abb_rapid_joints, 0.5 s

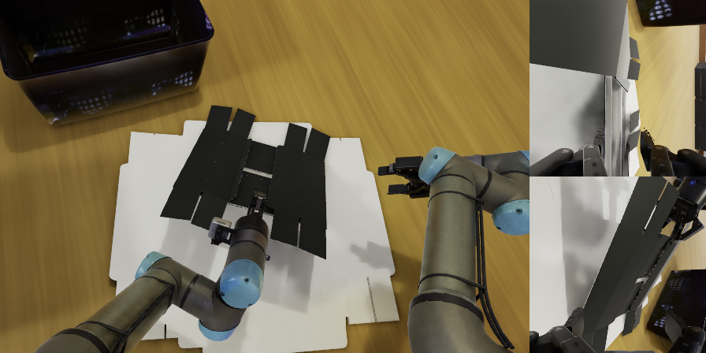R joints -120 -111 -86 -88 138 -19, 538 -471 270, 23 74 -64, 18 61 77, 85. L joints -121 -112 -122 17 101 82, 522 -172 184, 78 -24 -58, 55 -17 82, 39. Camera 136 -5 1114, 43 -18 -88, -8 -98 16
T_ROB_R: MoveAbsJ [-119.7,-111.4,-85.6,-87.8,138.2,-18.7], vmax, fine, tool0;
T_ROB_R: g_MoveTo 84.9;
T_ROB_L: MoveAbsJ [-121.2,-111.9,-122.2,17.3,101.5,82.5], vmax, fine, tool0;
T_ROB_L: g_MoveTo 39.5;

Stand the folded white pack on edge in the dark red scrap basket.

T_ROB_L: MoveAbsJ [-120.9,-111.6,-121.9,16.8,101.0,82.4], vmax, fine, tool0;
T_ROB_L: g_MoveTo 11.6;
